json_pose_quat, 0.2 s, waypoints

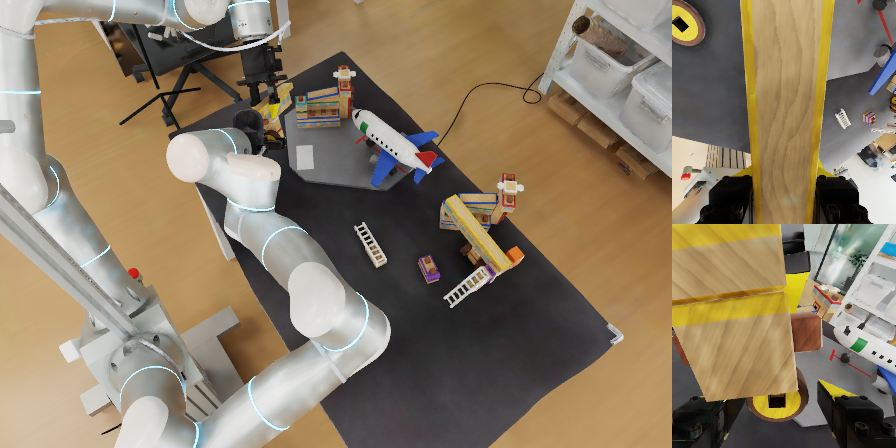R 536 211 168, 66 36 -67, 64 -73 24, 66. L 556 260 216, -27 -64 -71, 66 -66 34, 31. Camera 181 -611 1260, 28 41 -87, 83 -56 0
{"right": {"position": [0.536, 0.211, 0.168], "rotation": [0.035, -0.836, -0.366, -0.407], "gripper": 0.066}, "left": {"position": [0.556, 0.260, 0.216], "rotation": [0.282, 0.876, 0.298, -0.253], "gripper": 0.031}}

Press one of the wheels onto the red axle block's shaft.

{"right": {"position": [0.510, 0.202, 0.193], "rotation": [0.039, -0.834, -0.369, -0.409], "gripper": 0.067}, "left": {"gripper": 0.000}}
